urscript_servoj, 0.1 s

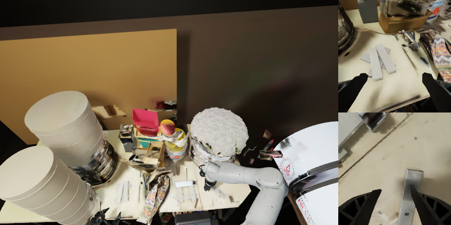R joints 9 -44 -40 -102 97 57 -10, 380 -208 61, 2 -4 -100, 75 -66 4, 48. L joints 124 -81 -153 -120 2 28 -81, 252 407 173, 75 -30 -59, -37 -93 0, 82. Camera -63 68 1275, 70 -4 -71, -9 -100 -3
servoj([0.1501, -0.7610, -0.7002, -1.7835, 1.6861, 0.9947, -0.1675]) # right
rq_move(105) # right
servoj([2.1634, -1.4088, -2.6631, -2.0979, 0.0269, 0.4878, -1.4194]) # left
rq_move(0) # left

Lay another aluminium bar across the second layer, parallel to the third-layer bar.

servoj([0.2290, -0.6569, -0.8125, -1.7989, 1.6982, 0.9291, -0.1364]) # right
